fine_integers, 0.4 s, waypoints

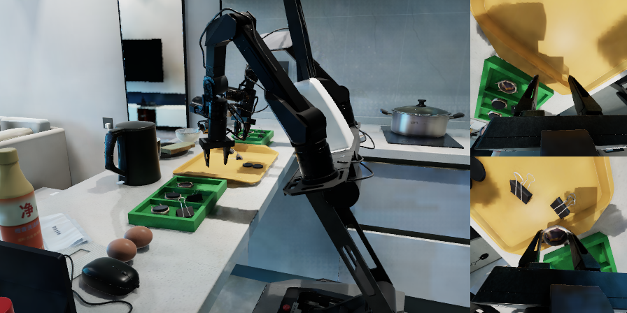R 359 -163 67, 9 27 -96, 88 -47 -5, 45. L 300 192 62, 7 -8 -99, -71 -70 0, 51. Camera -152 1132 389, 37 -89 -28, -92 -38 0
35931,-16277,6667,-25242,-14960,-3242,4509,30039,19239,6157,28526,-11985,1532,5144

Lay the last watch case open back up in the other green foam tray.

39504,-24073,6004,-26772,-15201,-1013,3344,24638,7763,5798,29460,-10105,584,5116
